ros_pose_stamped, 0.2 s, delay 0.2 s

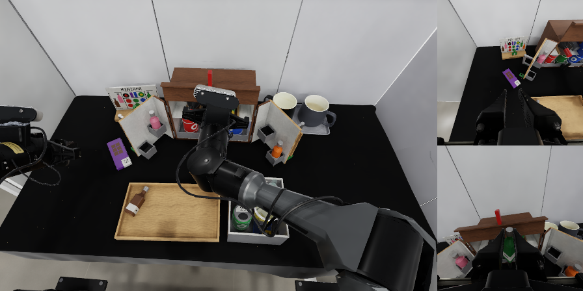R 418 -41 264, 99 -5 -16, -7 -99 -13, 15. L 298 298 226, 68 -2 -73, -3 -100 0, 22. Camera 21 -49 638, 57 1 -82, 2 -100 0
right_pose: {position: {x: 0.4181, y: -0.0413, z: 0.2643}, orientation: {x: -0.758, y: 0.070, z: -0.649, w: 0.025}}
right_gripper: {position: 0.0145}
left_pose: {position: {x: 0.2980, y: 0.2983, z: 0.2265}, orientation: {x: 0.930, y: -0.012, z: 0.368, w: 0.005}}
left_gripper: {position: 0.0223}

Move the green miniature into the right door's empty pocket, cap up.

right_pose: {position: {x: 0.4209, y: -0.1037, z: 0.2467}, orientation: {x: -0.750, y: 0.085, z: -0.655, w: -0.030}}
right_gripper: {position: 0.0101}
left_pose: {position: {x: 0.2979, y: 0.2983, z: 0.2264}, orientation: {x: 0.930, y: -0.012, z: 0.368, w: 0.006}}
left_gripper: {position: 0.0231}
